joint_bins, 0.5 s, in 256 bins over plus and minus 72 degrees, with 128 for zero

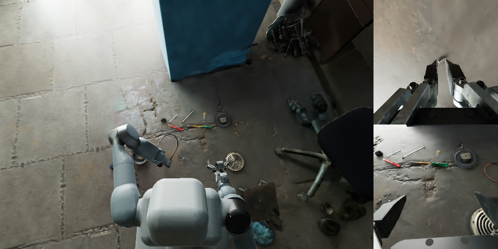R joints -115 72 28 122 11 -13 3, 296 -216 228, 80 11 -59, 14 -99 2, 101. L joints -15 -75 128 -90 -46 23 5, 288 168 28, -1 1 -100, -90 44 1, 13. Camera 77 -24 1554, 33 0 -94, 0 -100 0

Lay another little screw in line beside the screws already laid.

128 128 128 128 128 128 128 255 128 117 122 138 142 124 145 30
